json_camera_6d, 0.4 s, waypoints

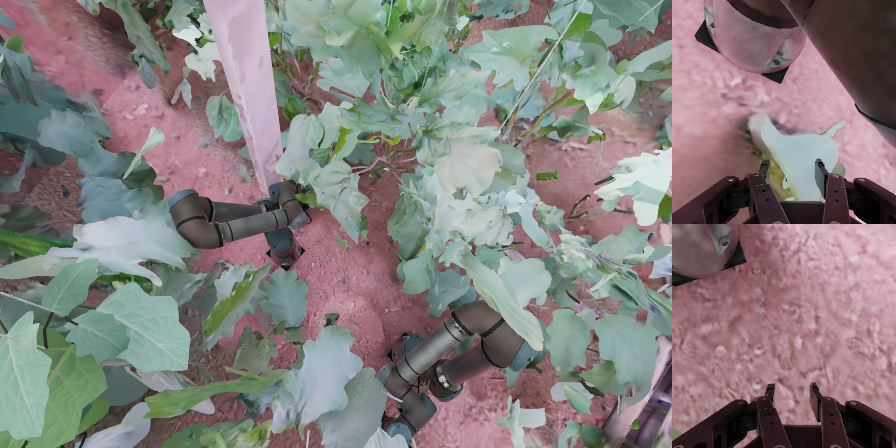R 202 793 1479, -1 37 93, 53 79 -31, 42. L -220 -80 1854, -31 34 89, -91 -36 -18, 53. Camera 1758, 0 -38 -92
{"right": {"position": [0.202, 0.793, 1.479], "rotation": [0.850, -0.485, 0.206, 0.526, 0.792, -0.309], "gripper": 0.042}, "left": {"position": [-0.220, -0.080, 1.854], "rotation": [-0.264, 0.867, -0.423, -0.915, -0.364, -0.175], "gripper": 0.053}}

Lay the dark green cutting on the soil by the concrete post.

{"right": {"position": [0.202, 0.793, 1.479], "rotation": [0.850, -0.484, 0.207, 0.527, 0.792, -0.309], "gripper": 0.042}, "left": {"position": [-0.092, 0.004, 1.824], "rotation": [-0.182, 0.724, -0.665, -0.966, -0.260, -0.019], "gripper": 0.087}}
